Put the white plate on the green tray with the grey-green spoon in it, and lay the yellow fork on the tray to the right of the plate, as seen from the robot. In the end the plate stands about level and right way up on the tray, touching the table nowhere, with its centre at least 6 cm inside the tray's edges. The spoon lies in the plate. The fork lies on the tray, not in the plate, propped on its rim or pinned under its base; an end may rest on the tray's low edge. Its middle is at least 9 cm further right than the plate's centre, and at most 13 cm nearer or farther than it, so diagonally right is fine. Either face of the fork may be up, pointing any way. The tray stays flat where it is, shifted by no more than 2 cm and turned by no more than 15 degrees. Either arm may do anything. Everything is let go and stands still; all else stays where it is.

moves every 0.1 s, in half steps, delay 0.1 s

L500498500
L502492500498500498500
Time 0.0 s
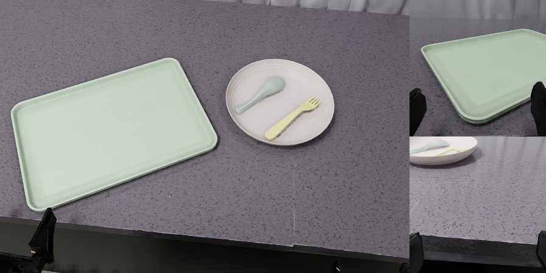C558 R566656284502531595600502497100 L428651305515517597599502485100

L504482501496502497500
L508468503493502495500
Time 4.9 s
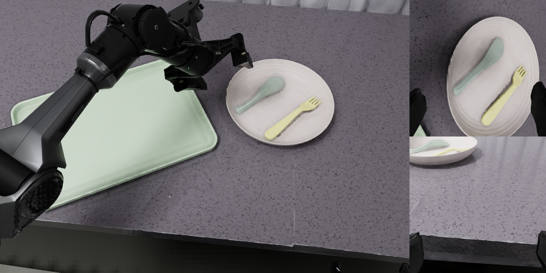C558 R566656284502531595600502497100 L512640368556577530582442497100

L501504504
hold
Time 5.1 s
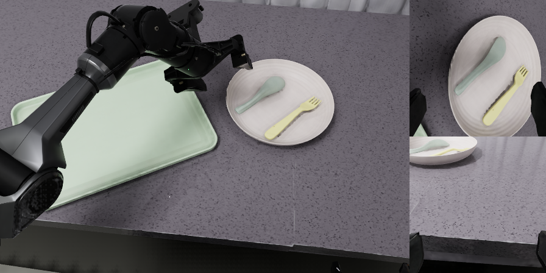C558 R566656284502531595600502497100 L512641368556578530582443497100

hold
L500520500501500504460
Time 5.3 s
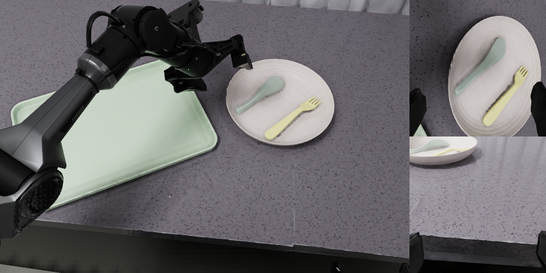C558 R566656284502531595600502497100 L512641368556578530582442497100

L498542500499498510460
L498566498500498516460
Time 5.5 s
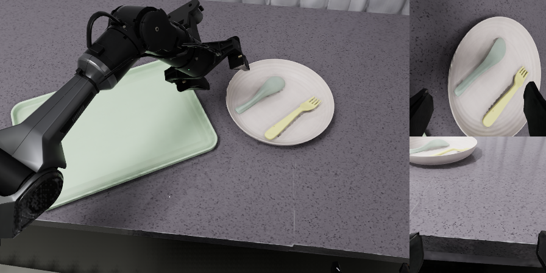C558 R566656284502531595600502497100 L513642368555578530582443497077

L496578497501498520461
L501580504501498520474
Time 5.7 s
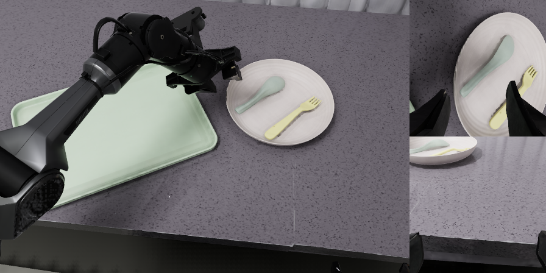C558 R566656284502531595600502497100 L513646367553580530584446497047

L505576509501498520490
L508560513502500514500
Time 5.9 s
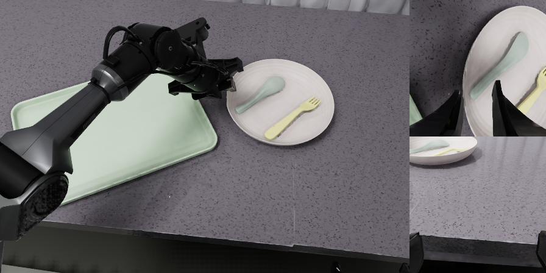C558 R566656284502531595600502497100 L513652367549582530586449498030

L508544513501500510500
L510530515
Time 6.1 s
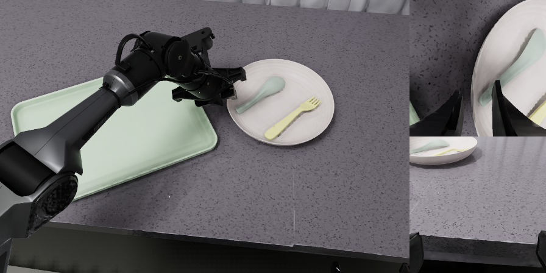C558 R566656284502531595600502497100 L514658367546584529588452498029

L508522517
L504514512
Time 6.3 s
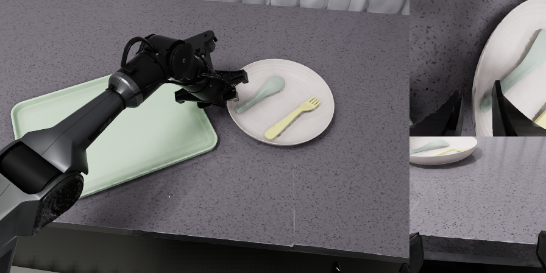C558 R566656284502531595600502497100 L515660368546584529588453498029

L499508508
L497502504502500504471
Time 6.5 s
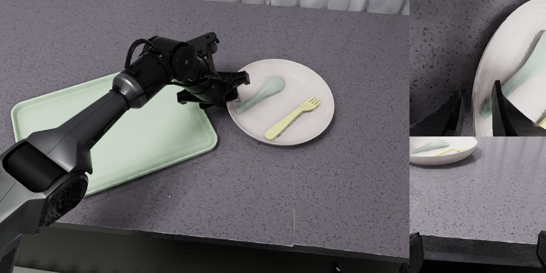C558 R566656284502531595600502497100 L516662369546584529588453498029

L497498504504500503471
L497498504504500503485
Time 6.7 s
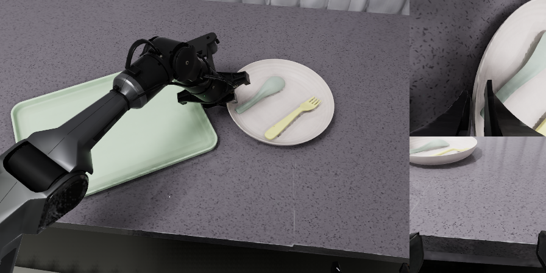C558 R566656284502531595600502497100 L516662369546584529588453498009

L497500504
L497500504
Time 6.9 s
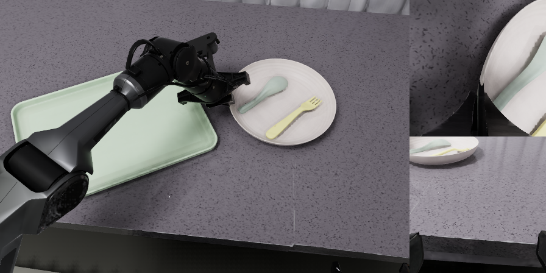C558 R566656284502531595600502497100 L516662369545584529588453498003

L496498502
L494484503
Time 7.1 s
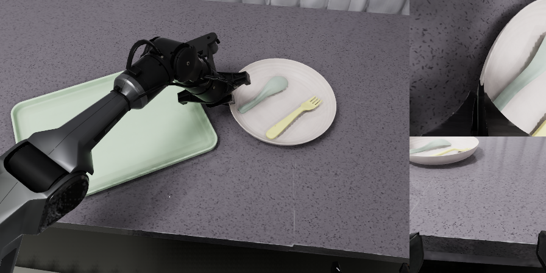C558 R566656284502531595600502497100 L516662369545584530588453498003

L494468501
L494450499
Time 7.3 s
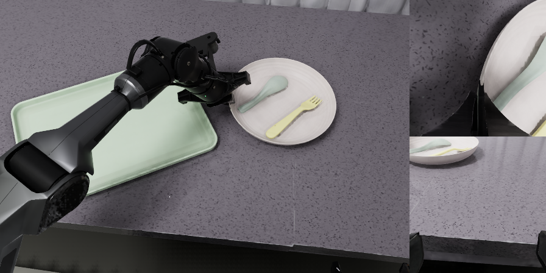C558 R566656284502531595600502497100 L516661369544584530589454497003

L496434497
L499444496
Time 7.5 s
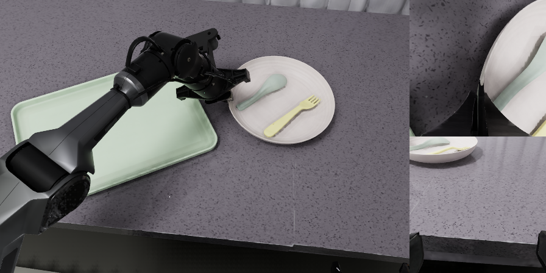C558 R566656284502531595600502497100 L515659370543585530590456496003

L499462496
L501480496
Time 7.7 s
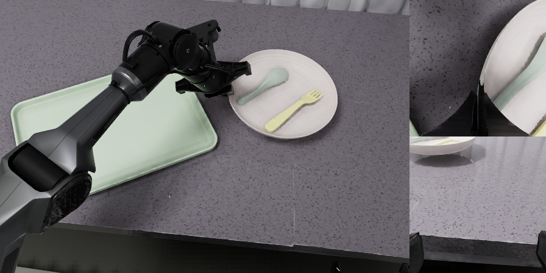C558 R566656284502531595600502497100 L515655370543585531590456496003

L502486498
L502486498
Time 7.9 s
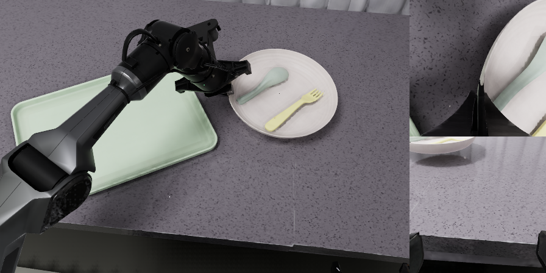C558 R566656284502531595600502497100 L515654369543585530590456496003

L502484498
L502486498
